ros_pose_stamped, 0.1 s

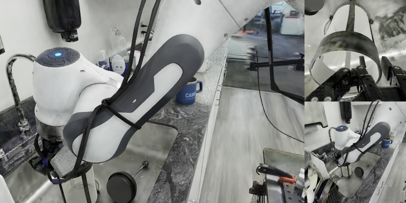R 727 204 179, 31 -12 -94, 31 95 -2, 32. Camera 339 523 601, 33 -83 -45, -93 -37 0
pose: {position: {x: 0.7268, y: 0.2036, z: 0.1792}, orientation: {x: 0.152, y: 0.974, z: -0.034, w: 0.167}}
gripper: {position: 0.0319}

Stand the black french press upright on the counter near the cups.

pose: {position: {x: 0.7366, y: 0.2049, z: 0.1727}, orientation: {x: 0.158, y: 0.971, z: -0.028, w: 0.178}}
gripper: {position: 0.0000}
